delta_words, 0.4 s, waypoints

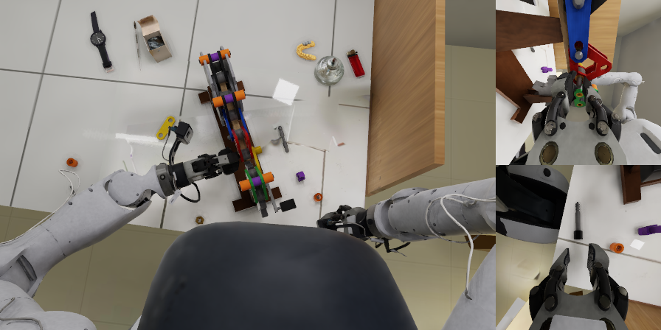R 202 982 48, -56 82 -8, -14 0 99, 33. L -33 870 206, 95 -1 32, 0 -100 -1, 11. Camera 1030, 0 98 21, 100 0 0

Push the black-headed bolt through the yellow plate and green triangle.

R left 21 down 31 near 4 tipaway 0 open 1 L tipaway 0 close 6
